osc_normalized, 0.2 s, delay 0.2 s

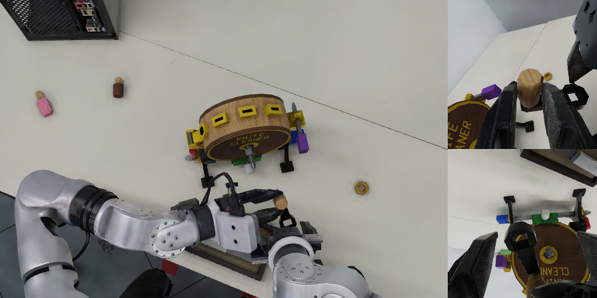R 252 -74 154, 51 24 -83, -42 91 1, 67. L 277 -54 197, 62 -74 -24, -73 -45 -51, 20. Camera 105 -38 942, 28 11 -95, 37 -93 0

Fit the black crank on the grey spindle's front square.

[-0.001, 0.003, 0.000, -0.006, 0.001, -0.005, -0.26, 0.000, 0.000, 0.000, 0.000, 0.000, 0.000, 1.00]
